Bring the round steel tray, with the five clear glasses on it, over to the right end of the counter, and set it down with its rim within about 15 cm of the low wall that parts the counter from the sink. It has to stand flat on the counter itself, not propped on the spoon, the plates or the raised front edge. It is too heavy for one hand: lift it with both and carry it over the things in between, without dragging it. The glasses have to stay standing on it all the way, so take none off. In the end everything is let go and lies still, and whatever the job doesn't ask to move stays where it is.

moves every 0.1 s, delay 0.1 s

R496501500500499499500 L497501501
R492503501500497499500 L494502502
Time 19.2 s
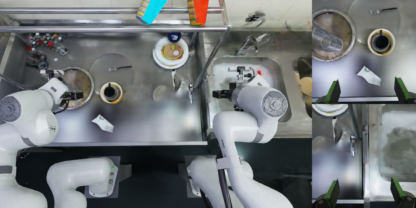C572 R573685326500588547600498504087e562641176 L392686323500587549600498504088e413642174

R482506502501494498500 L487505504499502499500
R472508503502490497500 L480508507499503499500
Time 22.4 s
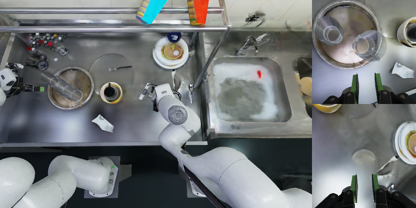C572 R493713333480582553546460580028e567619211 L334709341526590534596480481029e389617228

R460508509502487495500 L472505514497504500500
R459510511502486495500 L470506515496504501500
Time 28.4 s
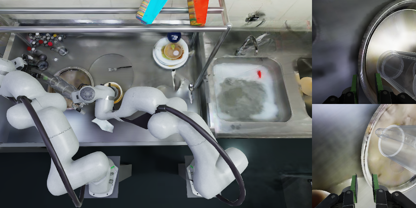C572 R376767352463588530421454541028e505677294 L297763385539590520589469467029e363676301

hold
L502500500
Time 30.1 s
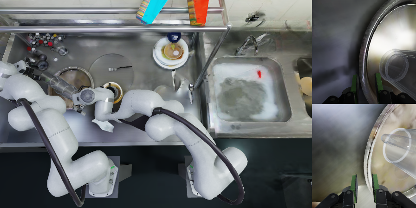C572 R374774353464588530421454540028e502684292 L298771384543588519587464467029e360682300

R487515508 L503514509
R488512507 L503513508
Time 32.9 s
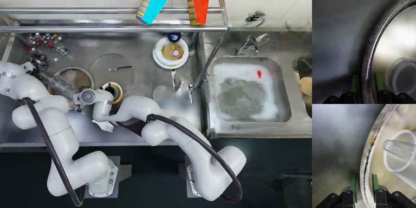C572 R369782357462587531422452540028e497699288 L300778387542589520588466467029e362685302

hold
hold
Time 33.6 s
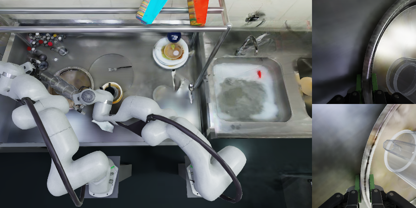C572 R369783357462587531422452540015e497699288 L300778387541589521588467467016e362685302

R500499499500500500484 L503500499499500500484
R500499499500500500484 L503500499499500500484
L503500499
L503500500
L503500500
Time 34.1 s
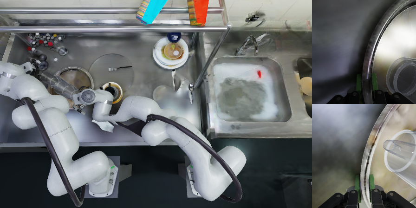C572 R369783357462587531422452540016e497699288 L300778387541589521588467467016e362684302

L503500500
R500495499 L503496500
R500491499 L503493500
R500483499 L503484500
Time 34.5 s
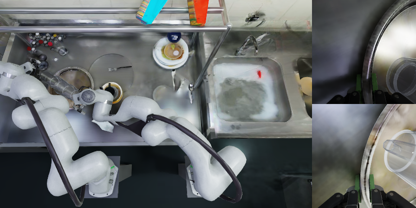C572 R369783357462587531422452540016e497699288 L300778387541589521588467467016e362684302

R500474499 L502475500
R499471500 L502472500
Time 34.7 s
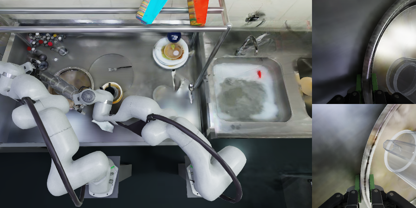C572 R370783356463588530421453540016e498698289 L300778387541589520588467467016e362684302

R498467501 L501468501
R497469501 L500469502
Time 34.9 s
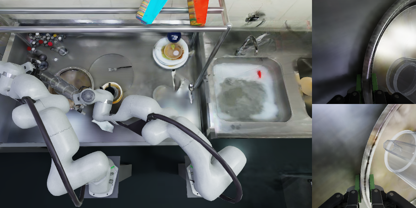C572 R370781356463588530421453540016e498697289 L301777387541589520588467468016e363683302

R496472501 L499472501
R495476501 L498476501
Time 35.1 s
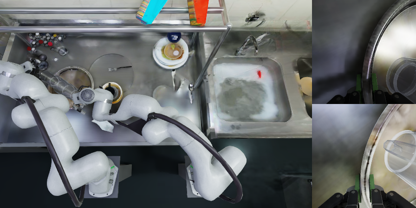C572 R371780356463588530421453539016e498696289 L301776387541589520588467468016e363682302

R495479500 L498479501
R495481501 L498480501
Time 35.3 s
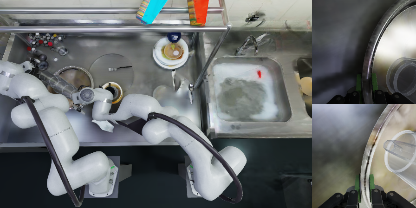C572 R371779356463588530421454539016e498695290 L301775387541589520588466468016e363681302

R495481501 L498480502
R495481501 L498481502
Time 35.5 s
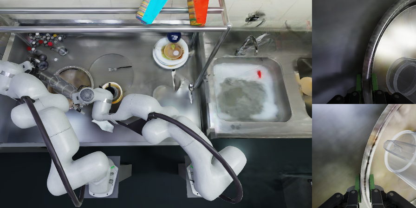C572 R370778356463588530421453539016e498694290 L301774387541589520588467467016e363681302

R496485501 L499485501
R498490501 L500492500
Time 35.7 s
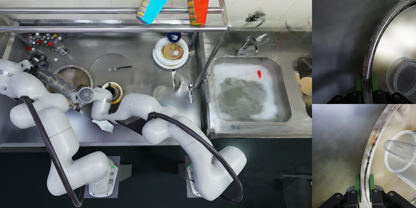C572 R370776356463588530421453540016e498693290 L300771387540589520589467467016e363680302

R499496501
L501505499
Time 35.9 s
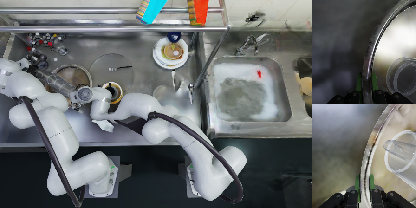C572 R370774356463588531421453540016e498692290 L300769387540589520589468467016e363678301

R499503501 L501506500
R499503502 L501506500
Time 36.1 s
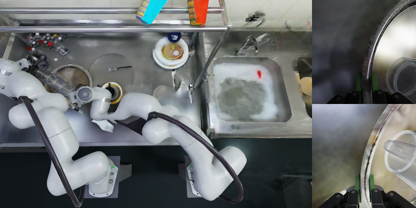C572 R370774356463588531421453540016e498691290 L300769387540589520589467467016e363678301

R499502502 L501505501
R499501503 L501504502
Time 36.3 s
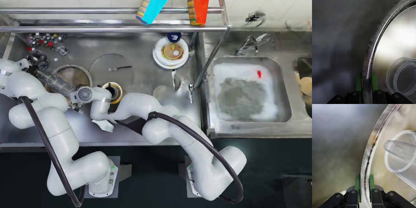C572 R370774356463588530421453540016e499691290 L300770387541589520588467467016e363679301

R498500503 L500502502
R498500503 L500501502
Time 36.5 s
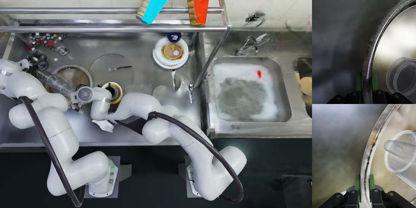C572 R370775356463588530421453540016e499691290 L301770387541589520588466467016e363679301

R497499503 L499500502
R497499503 L499500502
R497496502 L500497502
R498493502 L500494502
R498486501 L501487501
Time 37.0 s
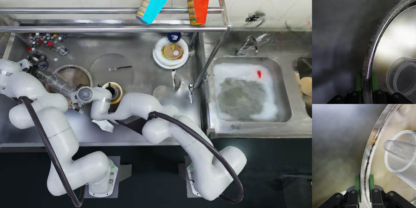C572 R370775356463588530421453540016e499691290 L301770387541589520588466467016e363679301

R499479501 L502480500
R501467499 L503468499
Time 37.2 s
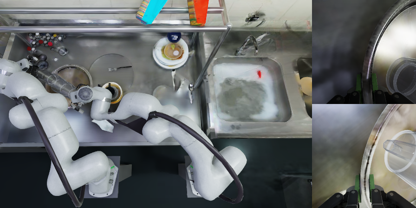C572 R370774356463588530421453540016e499691290 L301769387541589520588467467016e363679301

R503457498 L505459497
R506447496 L508449495
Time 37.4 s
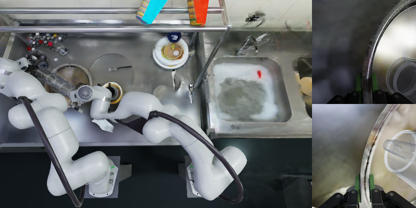C572 R370770357462587531422452540016e500688291 L300765388541589520589467467016e363677301

R509441494 L511444493
R516442492 L518446491
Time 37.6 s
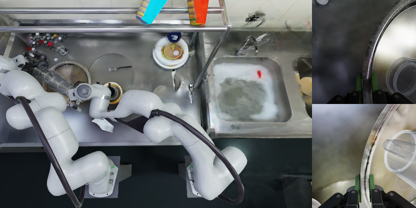C572 R370762357461587531422451540016e501683291 L301757388541589520589467467016e364673300

R523447491 L525450490
R534457491 L535460489
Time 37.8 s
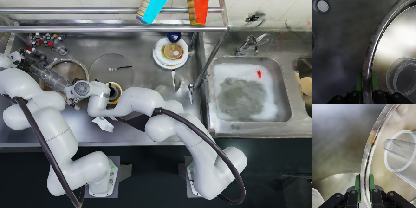C572 R371756357461587531422451540016e503678292 L301751388541589520588467467016e365670299

R543466491499499498490 L544469488
R551477491 L552479487500499499490
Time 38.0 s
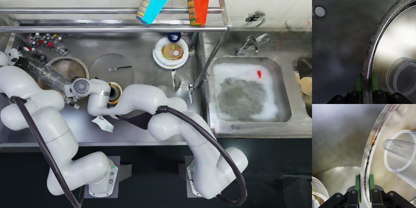C572 R374749357461587531422451540015e506671292 L305745388541589520588466467016e367665299

R555485491500498499490 L556486486
R549491491 L549491486
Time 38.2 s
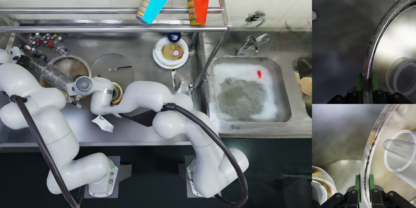C572 R383745356462587530422452540015e513662294 L313741387542589519588465468016e373658299

R549495490 L550494484502498501490
R549496489500498500490 L550495484502498501490
